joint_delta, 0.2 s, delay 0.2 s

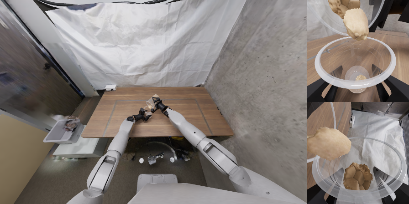R joints -29 -16 46 65 72 6 -11, 746 53 188, 77 64 -5, -9 19 98, 76. L joints 16 15 -16 -56 10 -12 47, 675 108 60, 56 -80 -21, -82 -57 0, 76. Torso joints -80. Base. Camera 158 61 831, 66 0 -75, 0 -100 1

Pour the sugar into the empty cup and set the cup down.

R497495514506531478487498 L500500500500500500500497 B500500500
